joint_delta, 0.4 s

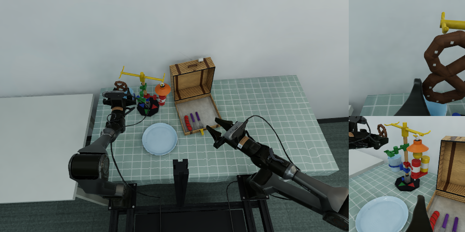R joints 42 43 -18 1 -10 -1, 205 -114 260, 75 64 -14, 64 -76 -7, 47. L joints -4 87 -39 -10 -33 11, 431 276 228, 99 0 -17, -2 -100 -10, 55. Camera -155 49 981, 50 -1 -87, -7 -100 -2

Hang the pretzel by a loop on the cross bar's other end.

R500500500500500500501 L501498483488491502460
